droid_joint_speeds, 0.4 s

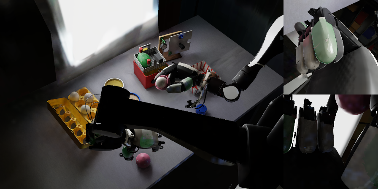R joints -46 -78 39 -136 -76 152, 341 85 219, 11 85 51, -99 3 16, 52, tips 35 109 80, 40 32 86, 23 72 13, 39 70 2, 56 70 -11. L joints 71 -42 62 74 -76 50, 226 252 63, -33 8 -94, -25 -97 1, 70, tips 20 -122 78, 20 -26 83, 15 -74 14, 32 -74 2, 48 -75 -9. Camera -154 505 959, 52 -34 -78, -55 -84 0

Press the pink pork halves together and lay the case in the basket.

[0.00, 0.00, 0.00, 0.00, 0.00, 0.00, 0.95, 0.000, 0.000, 0.000, 0.000, 0.000, 0.000, 0.000, 0.000, 0.000, 0.000, 0.000, 0.000, 0.000, 0.000, 0.000, 0.19, -0.26, 0.18, -0.11, 0.03, 0.20, 0.20, 0.000, 0.000, 0.000, 0.000, 0.000, 0.000, 0.000, 0.000, 0.000, 0.000, 0.000, 0.000, 0.000, 0.000, 0.000]
